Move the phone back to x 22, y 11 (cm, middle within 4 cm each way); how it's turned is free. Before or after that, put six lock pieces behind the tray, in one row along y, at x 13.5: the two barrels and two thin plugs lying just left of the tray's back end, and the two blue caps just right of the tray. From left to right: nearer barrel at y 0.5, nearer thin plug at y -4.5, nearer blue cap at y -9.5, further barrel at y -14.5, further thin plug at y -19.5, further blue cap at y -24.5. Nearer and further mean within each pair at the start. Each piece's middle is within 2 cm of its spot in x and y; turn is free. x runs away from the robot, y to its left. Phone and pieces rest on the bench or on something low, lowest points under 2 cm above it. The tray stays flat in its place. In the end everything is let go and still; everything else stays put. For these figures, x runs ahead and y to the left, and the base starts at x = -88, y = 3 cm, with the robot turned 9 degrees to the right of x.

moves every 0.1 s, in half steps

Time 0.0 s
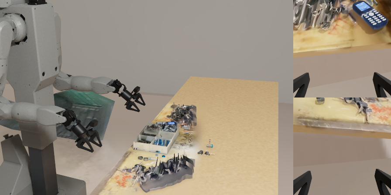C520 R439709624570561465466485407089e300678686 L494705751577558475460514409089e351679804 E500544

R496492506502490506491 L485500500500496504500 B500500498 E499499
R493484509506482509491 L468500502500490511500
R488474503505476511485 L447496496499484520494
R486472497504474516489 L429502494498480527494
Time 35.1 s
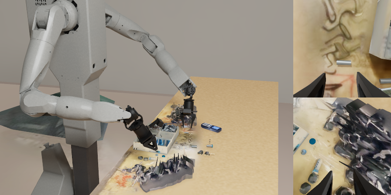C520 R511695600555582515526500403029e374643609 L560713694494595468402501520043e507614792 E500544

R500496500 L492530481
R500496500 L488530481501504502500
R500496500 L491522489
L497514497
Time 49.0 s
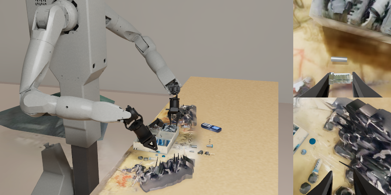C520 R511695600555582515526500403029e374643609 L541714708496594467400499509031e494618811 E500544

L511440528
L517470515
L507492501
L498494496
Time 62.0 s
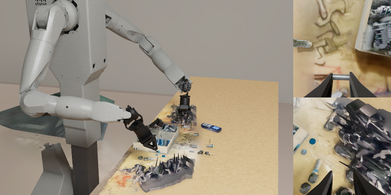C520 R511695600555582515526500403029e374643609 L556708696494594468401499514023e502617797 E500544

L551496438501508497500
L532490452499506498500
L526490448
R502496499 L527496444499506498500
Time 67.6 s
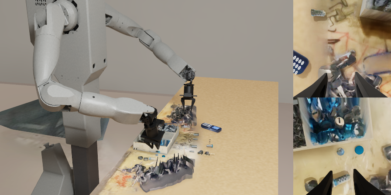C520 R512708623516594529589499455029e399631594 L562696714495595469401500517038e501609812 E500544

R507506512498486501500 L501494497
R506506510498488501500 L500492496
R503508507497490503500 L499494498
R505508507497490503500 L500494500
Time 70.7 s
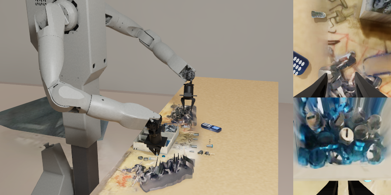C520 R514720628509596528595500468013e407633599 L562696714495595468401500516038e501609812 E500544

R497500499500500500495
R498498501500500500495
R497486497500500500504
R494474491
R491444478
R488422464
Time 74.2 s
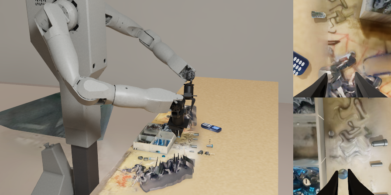C520 R543702646509595529594501467014e433630611 L562696714495595468401500517038e501609812 E500544

R557494539
R564496536
R552490533
R553490541
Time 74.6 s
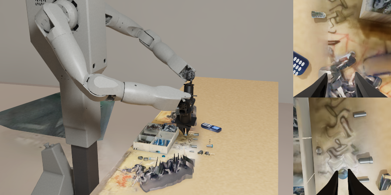C520 R554702653508595529594502467014e445628621 L562696714495595468401500517038e501609812 E500544

R558498541 L500496500
R563502539
R547494537
R531514528
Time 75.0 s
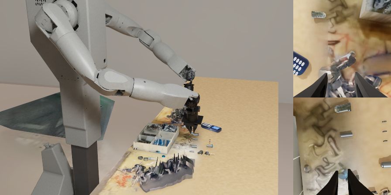C520 R564704660509595529594501467014e454625631 L562696714495595468401500517038e501609812 E500544

R518536512 L500496500
R511548500
R504540505
R505516507
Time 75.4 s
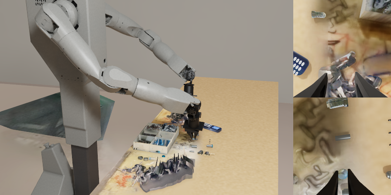C520 R565713660508596528594502466014e458624639 L562696714495595468401500517038e501609812 E500544

R506508509
R507508501
R504514498
R502512499
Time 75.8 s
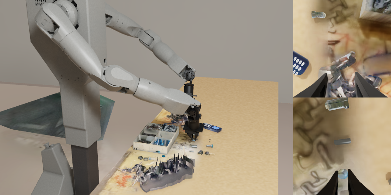C520 R565716661508595528594501467014e460623642 L562696714495595468401500517038e501609812 E500544

R503508501
R505506502
R505506502
R503504501499500498516
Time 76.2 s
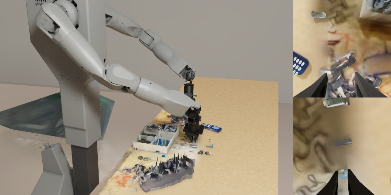C520 R565719661509595528594501467016e461623644 L562696714495595468401500517038e501609812 E500544

R503500501499500498516
R502500499500500500511
R502496499
R502496499
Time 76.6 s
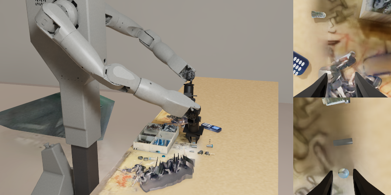C520 R565720661509596528594501467029e461623645 L562696714495595468401500517038e501609812 E500544

R502494499
R502494499
R502496499
R502496499
R502494499
R501496502
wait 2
R500496500
hold
R499480498
R499462498
R498432496
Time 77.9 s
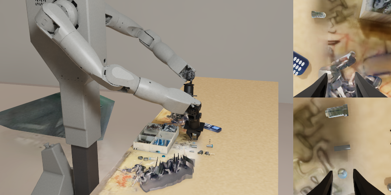C520 R566713663509595529595501467029e460623641 L562696714495595468401500517038e501609812 E500544

R497414486
R477424464 L500496500
R475458465
R453472448496502502500
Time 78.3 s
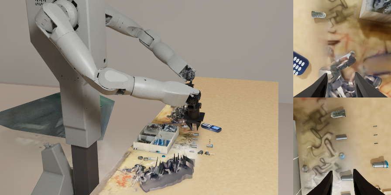C520 R565699660511595529595499468029e454624630 L562696714495595468401500517038e501609812 E500544

R438490443
R434498445498498501500
R438508437
R437510439497500503500
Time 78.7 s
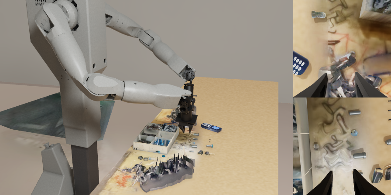C520 R554699650510596526595499468029e443628618 L562696714495595468401500517038e501609812 E500544

R437506441
R441502446
R441502446
R436504444
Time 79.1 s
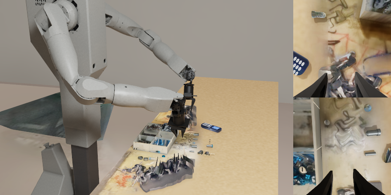C520 R542700639509596525595499468029e432629607 L562696714495595468401500517038e501609812 E500544

R437506446497500503500
R437506446
R440504447
R441502451
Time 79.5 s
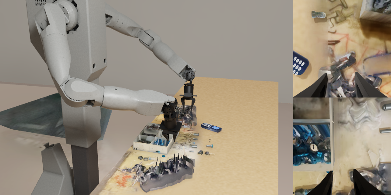C520 R531701629508597524595500468029e421629600 L562696714495595468401500517038e501609812 E500544

R460502465 L499496498
R471516475
R477524486
R477526492500500500500
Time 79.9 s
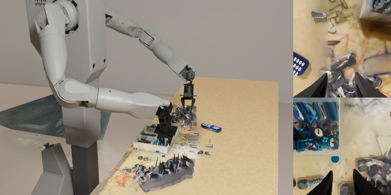C520 R526704624509597524595499468029e416628597 L562696713495595468401500517038e502609812 E500544

R474524489
R478518488
R485510489
R491508495
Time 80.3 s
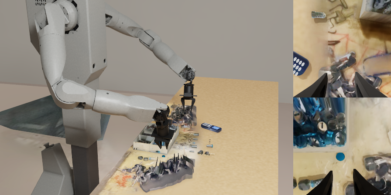C520 R522708622508597524595500468029e413629597 L562696713495595468401500517038e502609812 E500544

R495510498
R496514500499500503500
R496514500
R498512505
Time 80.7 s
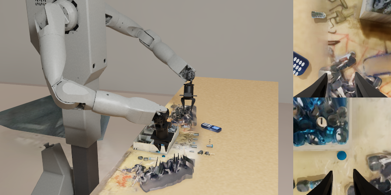C520 R521710621507597523595501467029e413630597 L562696713495595468401500517038e502609812 E500544

R498506505
hold
L501496502
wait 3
L502496499
hold
hold
R501512508
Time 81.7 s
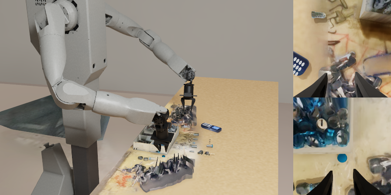C520 R522712622508597523595500468029e414630598 L562696713495595468401500517038e502609812 E500544

R503528514
R501532519
R500528522
R503518512
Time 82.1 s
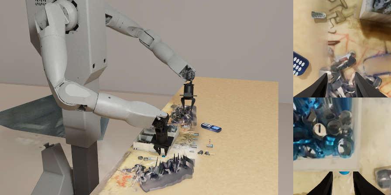C520 R522718625507597524595501468029e415632601 L562696713495595468401500517038e502609812 E500544

R504512505
R503506503
R502504504
R502502504500498500481
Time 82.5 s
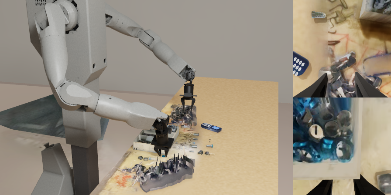C520 R522720625506597524595502468024e415633602 L562696713495595468401500517038e502609812 E500544

R502500504499498498481
R507500501498500496490
R509500501498502496494
R506500500498500496494
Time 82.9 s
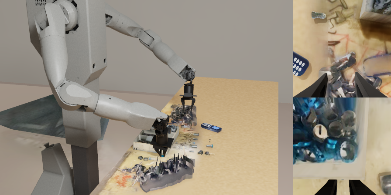C520 R521720625506597524595502468016e415633602 L562696713495595468401500517038e502609811 E500544

R508500499498500496494
R505488496498500496504
R503476490
R495444476
R488418466
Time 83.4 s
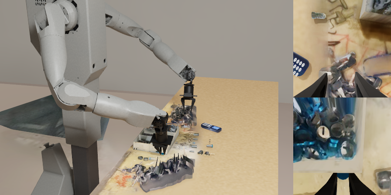C520 R521717625508597524595500469016e414632601 L562696713495595468401500517038e502609811 E500544

R491440467
R499472477
R498492496
R497496510
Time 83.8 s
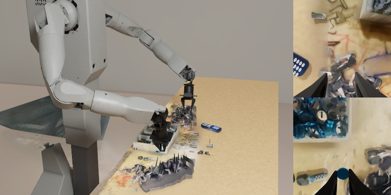C520 R521709619508597522595499468016e412629596 L562696713495595468401500517038e502609811 E500544

R497496508
R497494503
R498494501
R498494501
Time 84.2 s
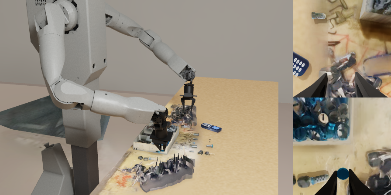C520 R521709620508597523595499468016e412629596 L562696713495595468401500517038e502609811 E500544

R498496501
hold
L500496500
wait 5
R513482499
R524466501
R551464503500502500500
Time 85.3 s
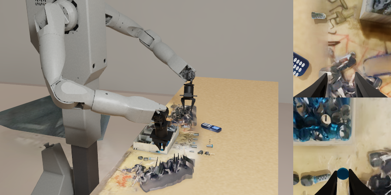C520 R521707620506597523595502468016e414629597 L562696713495595468401500517038e502609811 E500544

R575464504
R581468508
R581478512
R582486510
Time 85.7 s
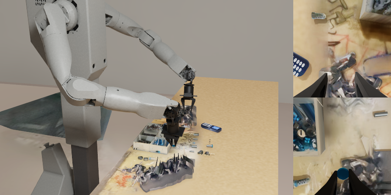C520 R534703621507597524594501467016e425627601 L562696713495595468401500517038e502609811 E500544

R582492510499502498500
R557490511
R557494511
R567502505
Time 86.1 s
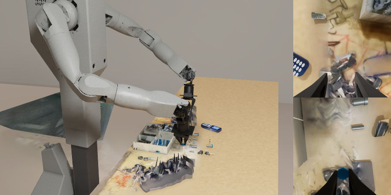C520 R548704623507597524594501466016e438625609 L562696713495595468401500517038e502609811 E500544

R576508501
R555494514
R537508517
R519534505
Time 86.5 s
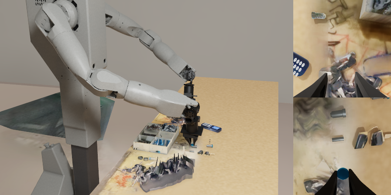C520 R558704625509596525594500467016e449622617 L562696713495595468401500517038e502609811 E500544

R503550492
R504538498
R507514501
R509508507
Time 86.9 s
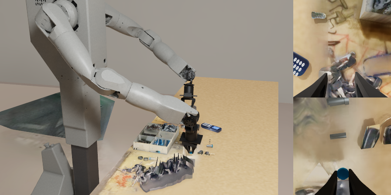C520 R557714624507597524594502466016e453622623 L562696713495595468401500517038e502609811 E500544

R509508501
R506512500
R502512499
R503508501
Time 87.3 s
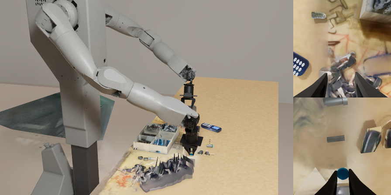C520 R557717624507597524594501466016e455622626 L562696713495595468401500517038e502609811 E500544

R504506500
R506506500
R506504500497500499516
R504500500497500499516
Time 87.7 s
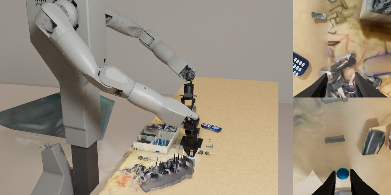C520 R558720624508597524594501466025e456621628 L562696713495595468401500517038e502609811 E500544

R504496498500500500511
hold
R502496499
R502496499
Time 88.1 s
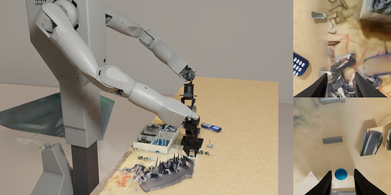C520 R558720624508597524594501466031e457621629 L562696713495595468401500517038e502609811 E500544

R502496499
R500496500
R500496500
hold
R502496499
R500496500
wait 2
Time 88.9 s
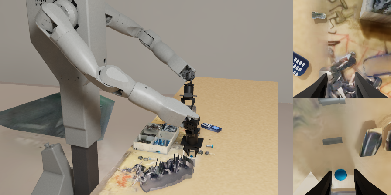C520 R558719624508597524594501466031e457621629 L562696713495595468401500517038e502609811 E500544

R500496500
R502496499
R502482499
R500466500
R499442498
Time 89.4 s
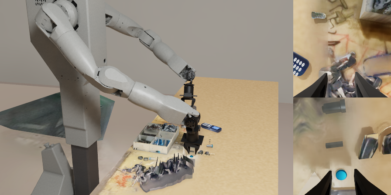C520 R559715626508597524594501467031e455621626 L562696713495595468401500517038e502609811 E500544

R495426489
R488416470
R481412458
R469430446
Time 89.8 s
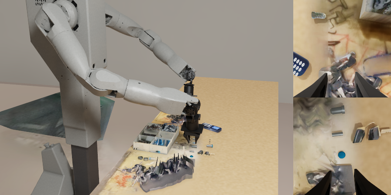C520 R557698622508597523594500467031e448621614 L562696713495595468401500517038e502609811 E500544

R463446437
R468468448
R476480462
R488490486
